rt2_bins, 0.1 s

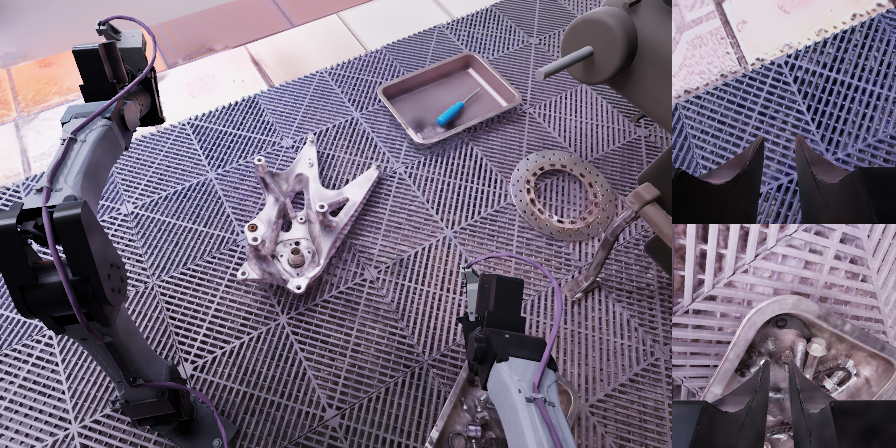R 343 -178 51, 40 -10 -91, 47 -83 30, 14. L 418 593 196, 68 51 -53, 58 -82 -5, 23. Camera 76 -23 804, 43 25 -87, 50 -86 0

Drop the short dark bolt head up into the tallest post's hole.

0 128 128 128 127 127 128 216 128 128 128 128 128 128 187
